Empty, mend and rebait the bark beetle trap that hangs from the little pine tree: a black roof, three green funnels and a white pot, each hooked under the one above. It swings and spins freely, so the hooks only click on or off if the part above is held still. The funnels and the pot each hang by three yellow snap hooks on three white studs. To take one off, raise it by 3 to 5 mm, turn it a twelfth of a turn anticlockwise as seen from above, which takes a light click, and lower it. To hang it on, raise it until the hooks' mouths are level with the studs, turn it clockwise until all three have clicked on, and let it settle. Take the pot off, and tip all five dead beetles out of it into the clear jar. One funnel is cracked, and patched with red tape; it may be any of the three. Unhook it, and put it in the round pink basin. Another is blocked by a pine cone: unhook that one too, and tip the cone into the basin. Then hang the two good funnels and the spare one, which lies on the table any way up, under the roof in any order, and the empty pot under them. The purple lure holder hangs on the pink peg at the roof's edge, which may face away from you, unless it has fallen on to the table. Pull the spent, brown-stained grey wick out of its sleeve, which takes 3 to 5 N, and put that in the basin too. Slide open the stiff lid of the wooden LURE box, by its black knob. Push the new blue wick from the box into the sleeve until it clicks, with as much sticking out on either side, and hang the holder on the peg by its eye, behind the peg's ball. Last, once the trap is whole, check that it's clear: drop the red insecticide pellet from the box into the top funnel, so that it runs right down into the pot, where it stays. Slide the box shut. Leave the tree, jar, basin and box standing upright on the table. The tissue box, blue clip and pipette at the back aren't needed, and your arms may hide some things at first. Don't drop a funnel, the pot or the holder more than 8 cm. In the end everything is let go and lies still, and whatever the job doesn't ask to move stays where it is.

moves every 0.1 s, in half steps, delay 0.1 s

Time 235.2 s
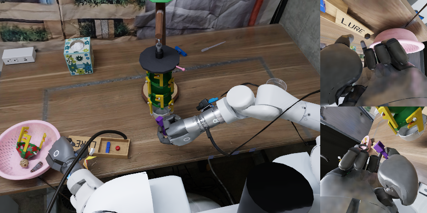C551 R501698389434531569572498570011e634656350 L428718383507587549403495522023e449669248

L573524522509484494500
L552516516505492493500
L539516511503492494500
L531510510504490499500
L537514511505492497500
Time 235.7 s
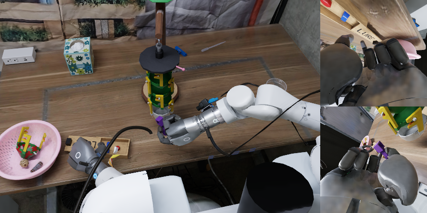C551 R501698389434531569572498570011e634656350 L441722386504584555401497511023e460678254

L531512510503494496500
L523510506503494496500
L519506506
L515508505502496498500
L513506505
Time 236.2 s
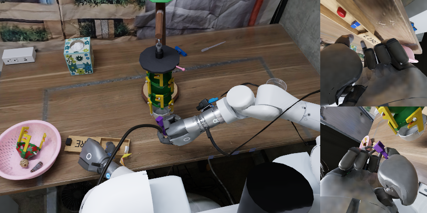C551 R501698389434531569572498570011e634656350 L447724388502582557400499506023e468681257

L516506503502496498500
L514504503e528506505
L510504502
L504506499
L502506498
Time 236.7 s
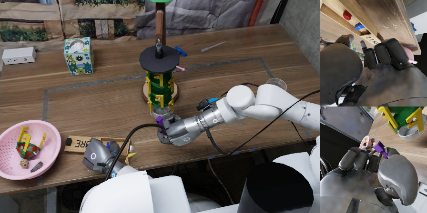C551 R501698389434531569572498570011e634656350 L449724389501581559400499504023e472682258

L500504498
hold
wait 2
L502520498500498498500
L504532501
L502538498498496498500
